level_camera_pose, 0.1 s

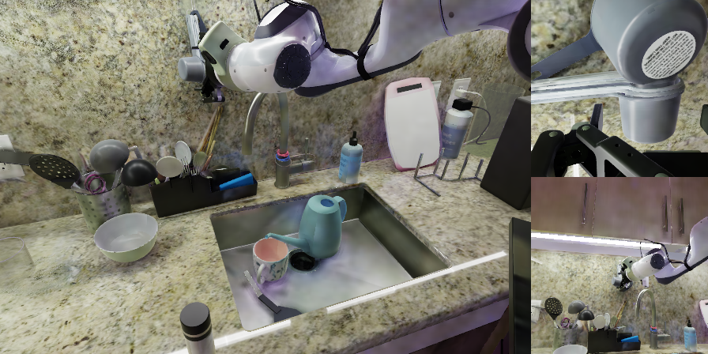R -164 197 803, -61 20 76, 0 97 -26, 87. Camera 592, 0 53 85, 100 0 0
R459549451439520576500597474087

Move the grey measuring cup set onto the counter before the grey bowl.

R456549451437520575501597475087
